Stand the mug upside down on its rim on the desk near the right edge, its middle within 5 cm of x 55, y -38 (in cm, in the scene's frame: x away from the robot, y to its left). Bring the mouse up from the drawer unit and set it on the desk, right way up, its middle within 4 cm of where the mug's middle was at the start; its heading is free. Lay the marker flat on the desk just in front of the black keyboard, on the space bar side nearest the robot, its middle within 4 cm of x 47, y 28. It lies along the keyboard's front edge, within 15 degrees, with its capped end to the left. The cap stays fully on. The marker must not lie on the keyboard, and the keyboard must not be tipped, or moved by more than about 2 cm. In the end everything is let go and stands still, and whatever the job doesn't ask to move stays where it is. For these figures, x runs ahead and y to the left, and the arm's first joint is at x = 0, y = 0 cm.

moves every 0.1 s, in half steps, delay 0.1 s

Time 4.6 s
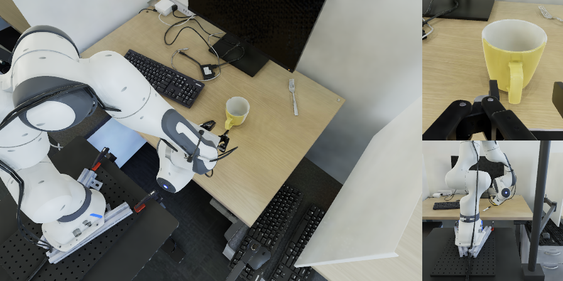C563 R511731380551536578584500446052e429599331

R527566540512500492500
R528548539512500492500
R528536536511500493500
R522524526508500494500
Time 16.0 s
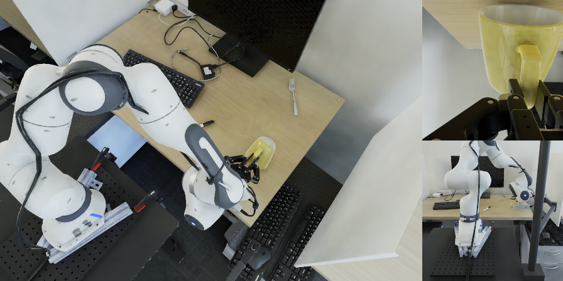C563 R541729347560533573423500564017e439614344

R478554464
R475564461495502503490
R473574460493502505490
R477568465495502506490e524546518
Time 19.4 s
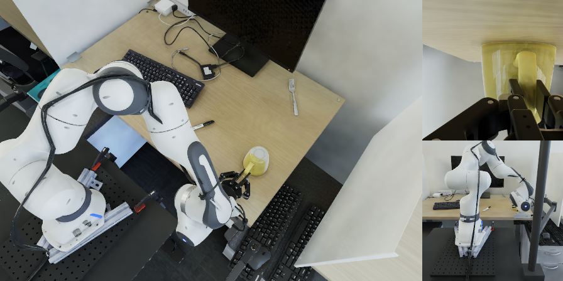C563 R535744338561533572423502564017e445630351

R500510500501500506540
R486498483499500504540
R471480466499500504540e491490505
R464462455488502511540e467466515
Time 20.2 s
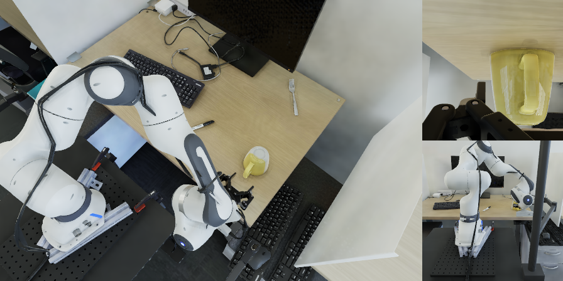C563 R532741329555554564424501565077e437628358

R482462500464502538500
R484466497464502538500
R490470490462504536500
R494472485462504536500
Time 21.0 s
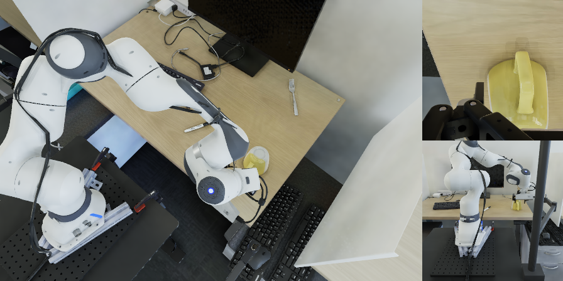C563 R531733329529590534424500565077e422626368

R525494422454506537500
R536498403454506534500
R543502391458506533500
R541504394466506529500
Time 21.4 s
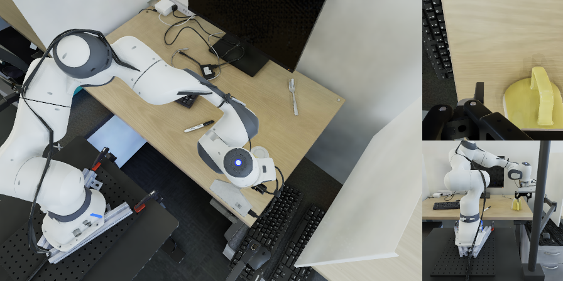C563 R537732320517598512425505566077e426633369

R541504391469506529500
R542502389471506528500
R542500389471506528500e586544449
R543500388470506530500
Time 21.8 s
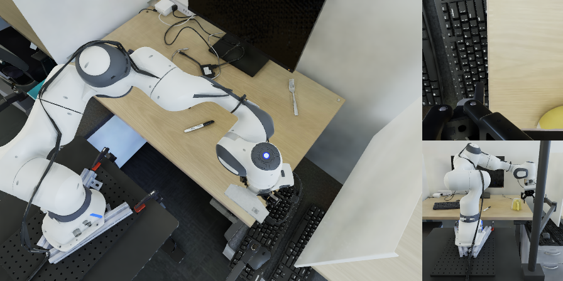C563 R543733309508600498426507567077e435640366

R545500389469506529500
R546502390469508529500
R542520395473508527500
R540536398474508525500
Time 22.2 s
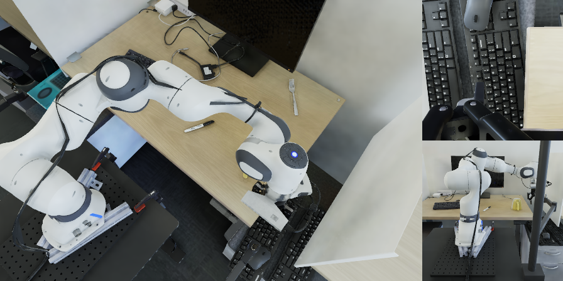C563 R551735295496598481426510567077e446650359

R537548401474508525500
R526538421481508520500
R522542433485508519500
R516542443489508514500e545520433
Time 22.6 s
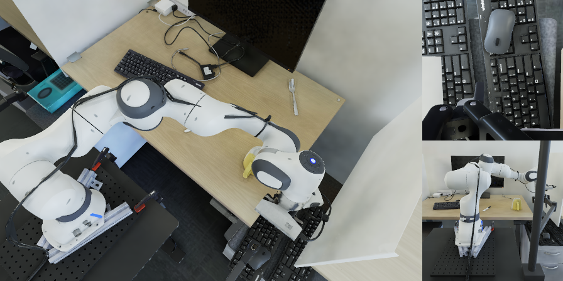C563 R555743287489595472426511567077e453658352

R512538451491506514500e541510435
R513532453494506511500
R517518457495506506500
R517510457495506503500
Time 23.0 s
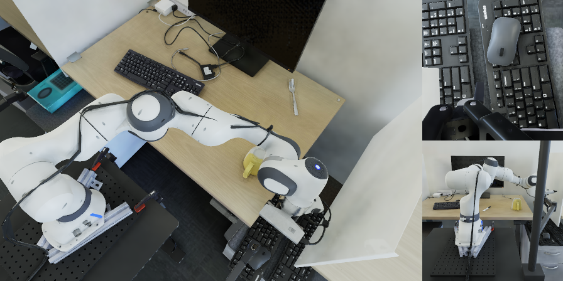C563 R556752284484594469427510567077e457663346

R515504460495506503500
R511502462495504503500e523484457
R509500464495504503500e523480457
R511498465
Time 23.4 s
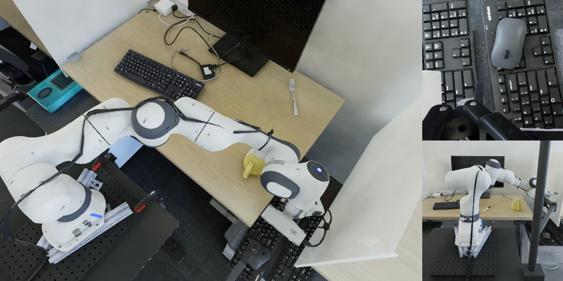C563 R557756282482592465427511567077e459665343

R513492469
R513486469502506501500
R510480469502506501500
R509478471
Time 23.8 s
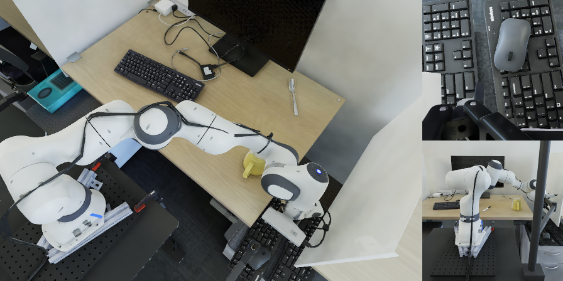C563 R558759281482592465427511567077e460666341

R504476473
R502474473
R500474474
R499474473
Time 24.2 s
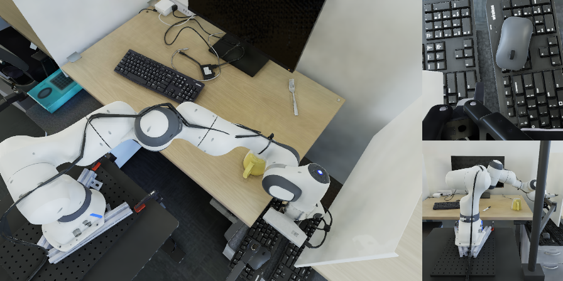C563 R559759281482592465427511567077e461666340

R499476473
R499476473
R499476473
R500474472
R500474472
R501476477
R500478484
R499478489
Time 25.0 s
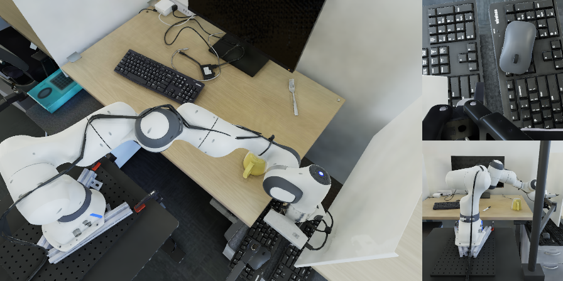C563 R559758279481591464427512568077e461666339

R498482493
R497486497
R496492502
R495498503
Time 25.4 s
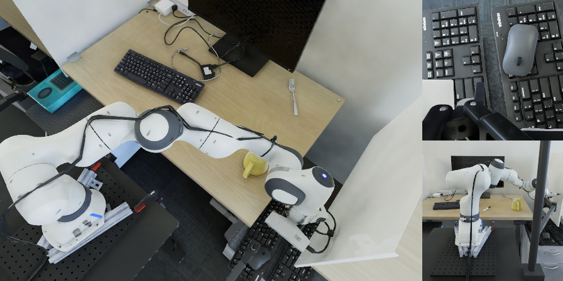C563 R559755277481592466428511569077e462664337

R495502503
R494506501
R494506501
R496506499
R496504499
R496504499
R496504499
R490526490500502497500
R485546480501506496500
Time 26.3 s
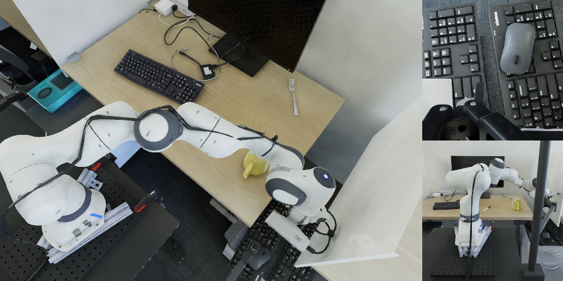C563 R559755278480592467429510569077e462663337

R480570468504510493500
R480588458506512487500
R486584457504512485500e504516493
R486588455503512484500e503518490
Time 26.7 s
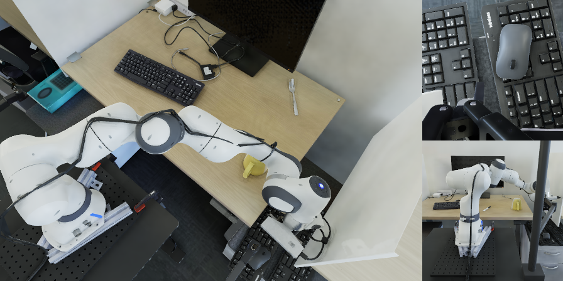C563 R556766274481594471433509574077e463665335

R486588455503512484500
R486574460503512484500
R482578462504510485500
R482582462506510484500
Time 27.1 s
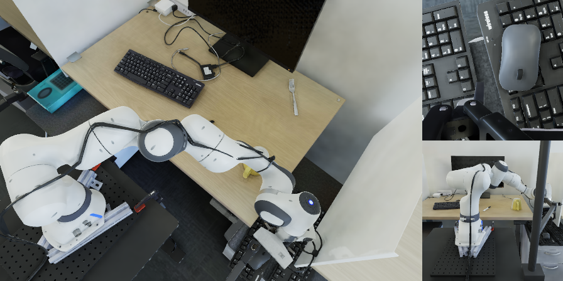C563 R554776271483595475438509578077e464666332

R484576463501508486500e503518487
R482574465500502487500e503518487
R481568469502500488500
R480558471500498490500
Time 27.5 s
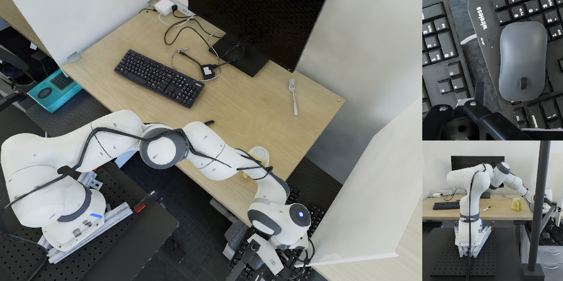C563 R552786269488597480441509580077e465668330

R480548471501498493500
R483534473499496494500
R483532473499496494500
R486530473498496493500e502504494
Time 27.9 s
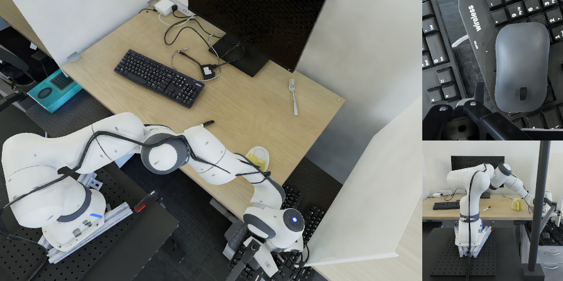C563 R551791269489598482441509581077e465669328

R484532472498496493500e502504491
R482532472498496496500
R477528471
R477524471497496497500
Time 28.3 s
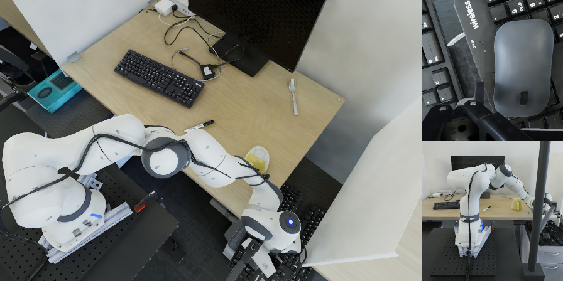C563 R551795269491598483442509581077e465670327

R480520471497494497500
R482516472497494497500e502496494
R480512471496496499500e501496496
R480510471
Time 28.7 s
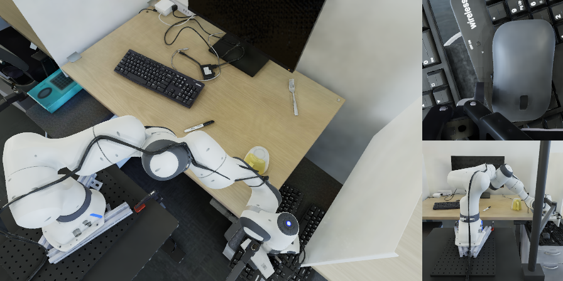C563 R551796269492598484441509580077e466670326

R480506471
R480506471
R480508471
R479510472
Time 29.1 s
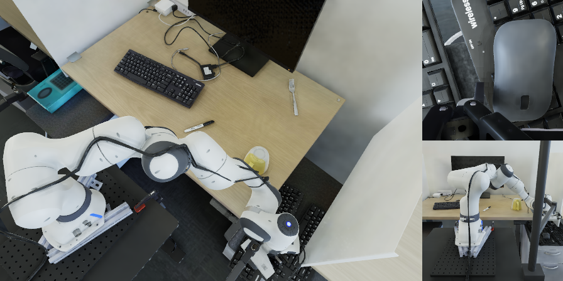C563 R551796269493598484441509580077e466669325

R479510472
R477510471
R479508469496498499500
R479508469496498499500
R479508469494498501500
R479508469494498501500
R477510471494496501500
R477510471494496501500
R477510471494496501500
R477508471494498501500
R479508469494498501500
R480508473
R484506479
R485506480
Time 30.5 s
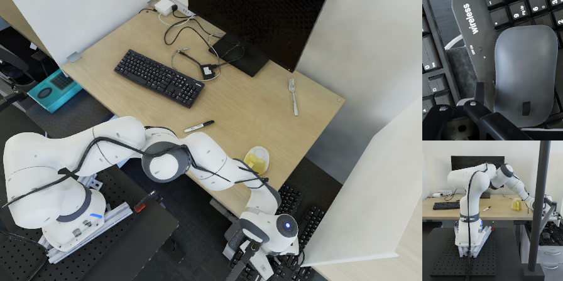C563 R550797268492598484441509580077e466669325

R485506480
R485506480
R485506480
R487506484
R490504490
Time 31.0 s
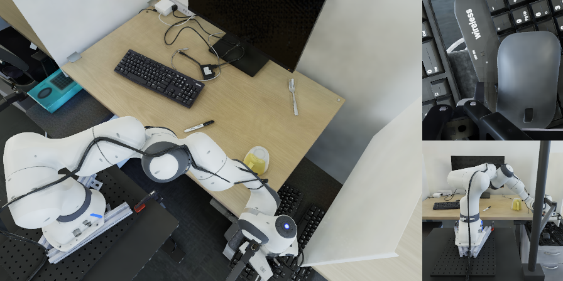C563 R549797266492598483441510580077e466669325

R495502496
hold
hold
hold
R500500500498498499460
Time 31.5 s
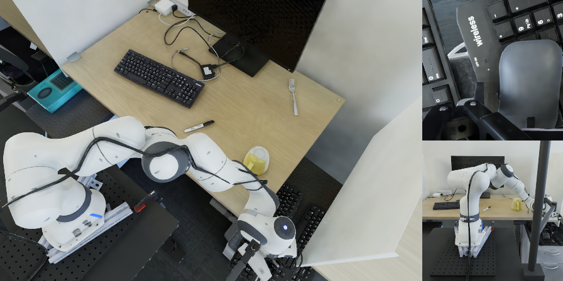C563 R548797265492598482440510580077e466669325

R500500500498498499460
R499500502498500499460
R499500502500500500460
R499500502500500500460
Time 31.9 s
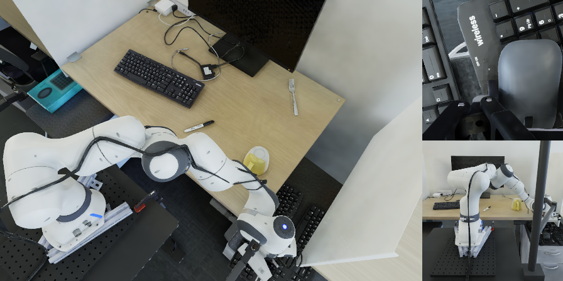C563 R548797265493598481440511579055e466669325

R499500502500500500460
R499500502500500500460
hold
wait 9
R507476501499504502490
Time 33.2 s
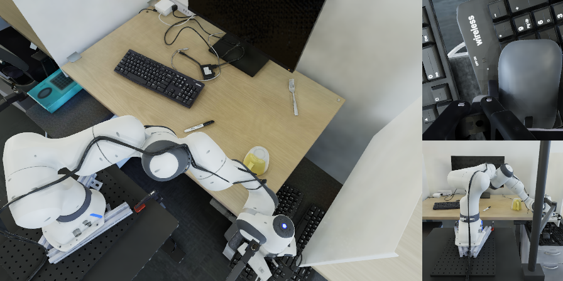C563 R548796265493598481439511579055e465668327

R514452501495504503490
R523422506492504506490
R527398514491504511490
R527380527489500514490
R528372536488496518490
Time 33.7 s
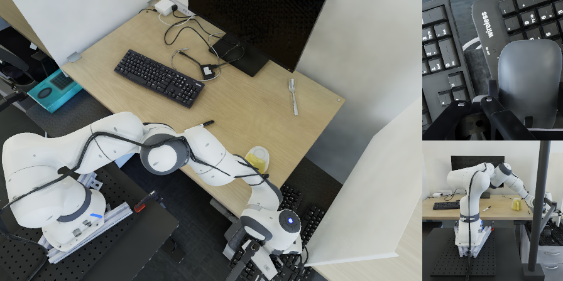C563 R552786266491597477439513578055e465665329

R527370543486492520490
R526372547486488520490
R522372546488486518490
R520370545488486518490
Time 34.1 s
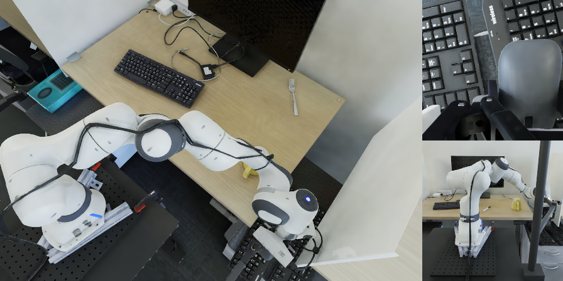C563 R556767274486595472432512573055e463658334

R504364545494490511490
R492356545501492506490
R474350544506494499490
R459344544511496499490
